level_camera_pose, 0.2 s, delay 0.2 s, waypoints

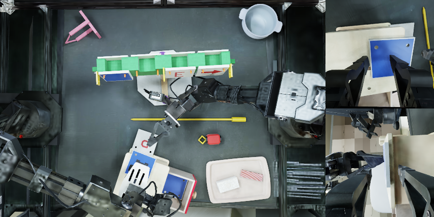R -51 741 -77, -73 0 -69, 1 100 -1, 36. L -95 735 -175, 4 99 14, 37 -14 92, 35. Camera 862, -1 100 4, 100 1 0
R487685231427500431501600499036 L476684206504599514537486592035

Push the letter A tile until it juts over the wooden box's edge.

R487685231428500431500600499036 L477683209505599514537485592034
